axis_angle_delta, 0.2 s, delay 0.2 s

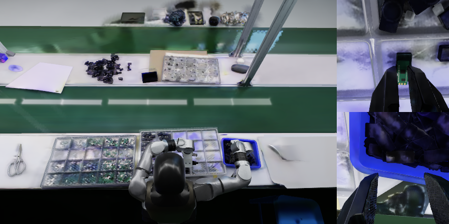R 197 -377 64, -2 1 -100, 11 -99 -1, 41. L 224 -98 37, -1 0 -100, 2 100 0, 9. Camera -132 20 1086, 54 -2 -84, -1 -100 1

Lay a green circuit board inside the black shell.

right position: 0.0 0.0 0.0; rotation: -0.44 0.15 -0.88 0.1; gripper: 4.0
left position: -0.2 0.1 -0.1; rotation: 0.78 -0.32 -0.54 0.2; gripper: 0.0
